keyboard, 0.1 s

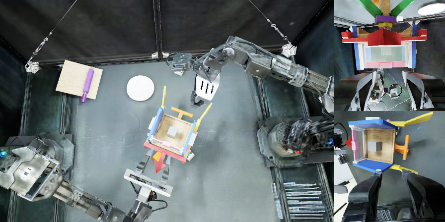R 79 696 268, -34 91 -26, 25 35 90, 36. L -31 766 111, 35 14 93, -94 -2 35, 47. Camera 981, -1 95 32, 100 1 0

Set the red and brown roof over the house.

R> a5 r3 w11 e7 j1 x1 L> a21 r9 w8 k3 q4 l2
